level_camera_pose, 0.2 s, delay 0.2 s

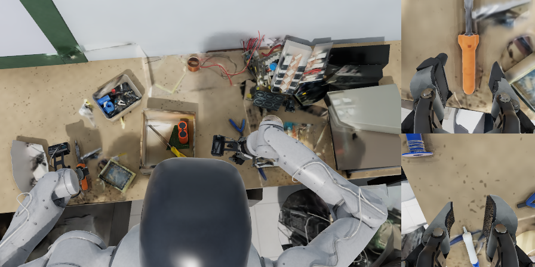R 128 1203 311, -38 92 6, 14 -1 99, 36. L -438 1247 251, -11 93 36, 95 0 30, 48. Camera 1306, 1 95 31, 100 -1 0
R532801328462592506514499599036 L391812313489593536595500530048

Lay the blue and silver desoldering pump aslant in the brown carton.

R561810325463593498494500600044
